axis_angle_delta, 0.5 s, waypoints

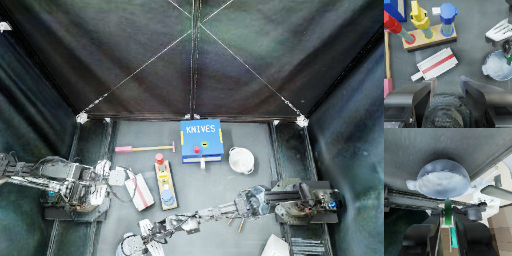R -211 207 118, -36 63 -69, -87 -49 2, 10. L -7 281 268, -1 -41 -91, -100 -1 1, 35. Camera -223 13 1228, 44 -1 -90, 1 -100 2

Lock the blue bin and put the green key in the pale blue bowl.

right position: -0.3 2.1 -0.4; rotation: 0.90 0.42 0.09 4.5; gripper: 0.0
left position: 0.0 0.0 0.0; rotation: 0.17 -0.77 0.62 0.1; gripper: 3.6
